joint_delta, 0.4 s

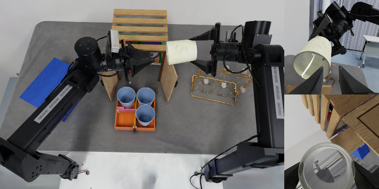R joints -1 95 109 -61 -59 74, 385 -162 361, 35 84 -41, -59 -14 -80, 68. L joints -26 89 79 11 54 -6, 332 -20 386, 16 -99 -1, -98 -16 12, 22. Camera 1 1 855, 40 0 -92, 2 -100 1

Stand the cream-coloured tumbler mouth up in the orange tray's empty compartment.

R509504502548451558478 L500500500501502500501
